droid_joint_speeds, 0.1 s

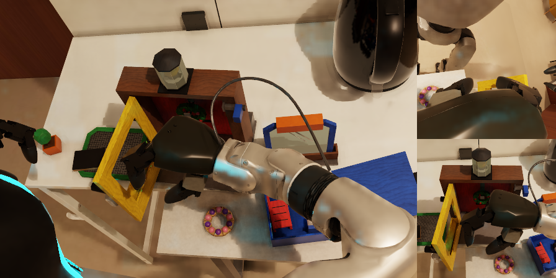R joints -63 -52 81 -5 5 -30 -16, 204 37 174, -52 54 -67, 12 82 57, 37, tips -31 60 128, -28 104 123, -56 44 54. L joints -78 116 -107 -6 -20 -28 -2, 212 268 170, -15 -31 -94, 92 -40 -1, 29, tips 7 66 131, 3 101 134, 43 41 59. Camera 22 -196 708, 44 27 -86, 21 -96 -20

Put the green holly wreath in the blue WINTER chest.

[-0.21, 0.08, -0.01, 0.19, -0.48, -0.21, 0.08, 0.48, -0.002, -0.019, 0.002, -0.004, 0.013, 0.002, 0.000, 0.000, 0.000, 0.00, 0.00, 0.00, 0.00, 0.00, 0.00, 0.00, 0.73, 0.000, 0.000, 0.000, 0.000, 0.000, 0.000, 0.000, 0.000, 0.000]
